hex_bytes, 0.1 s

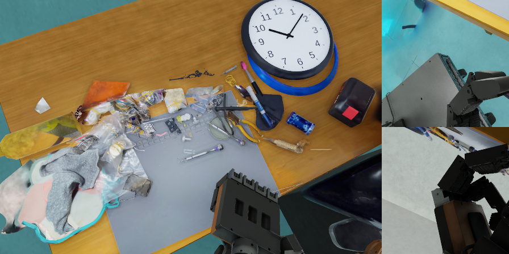R 189 765 -28, -47 -16 87, 82 29 49, 49, tips -92 -72 150, -116 -136 143, -77 -139 150, -37 -91 43, -18 -109 36. L 190 751 -6, -11 90 -42, -31 37 88, 33, tips -97 78 145, -91 107 144, -68 124 136, -37 90 43, -18 109 35. Camera 760, 9 95 30, 100 -10 0

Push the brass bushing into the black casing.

800800800800800800AF18008008008008008008008008008008008008008008007FE7DA806800800800C8E800800800800800800800800800800800800800800800
